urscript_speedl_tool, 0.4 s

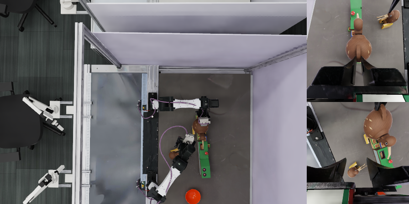R 172 1814 -239, 18 78 59, 96 0 -29, 70. L 297 1840 -97, 6 55 -83, -100 0 -7, 13. Camera 2009, -3 100 2, 100 3 0

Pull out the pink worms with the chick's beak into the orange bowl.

speedl(in_tool([-0.087, -0.061, -0.032, -0.38, -0.08, 0.35]), a=5) # right
rq_move(51) # right
speedl(in_tool([0.000, 0.000, 0.000, 0.00, 0.00, 0.00]), a=5) # left
rq_move(255) # left
